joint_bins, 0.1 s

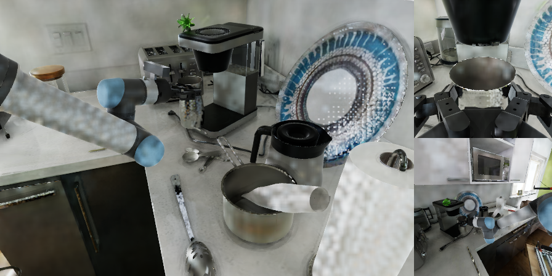R joints -157 -57 101 -208 -85 -1, 659 443 180, 85 45 -26, 47 -88 0, 71. Camera 459 -420 534, 24 82 -52, 95 -30 -3

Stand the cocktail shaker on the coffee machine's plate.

128 135 115 134 128 128 92
